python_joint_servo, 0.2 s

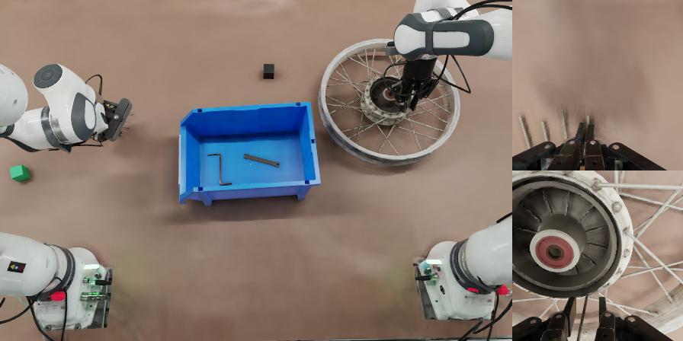R joints 5 16 5 -121 -1 114 2, 450 -444 106, -40 -7 -91, 18 -98 0, 26. L joints -13 12 -1 -152 -22 171 120, 428 452 16, 7 -3 -100, -93 35 -7, 2. Camera -81 4 1065, 33 1 -94, -1 -100 -1
right.servo_j([0.080, 0.282, 0.094, -2.110, -0.025, 1.986, 0.036])
right.gripper.move(0.026)
left.servo_j([-0.224, 0.217, -0.021, -2.649, -0.388, 2.986, 2.087])
left.gripper.move(0.002)

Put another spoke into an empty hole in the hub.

right.servo_j([0.081, 0.289, 0.094, -2.100, -0.026, 1.982, 0.038])
left.servo_j([-0.232, 0.210, -0.021, -2.654, -0.390, 2.978, 2.070])
left.gripper.move(0.000)
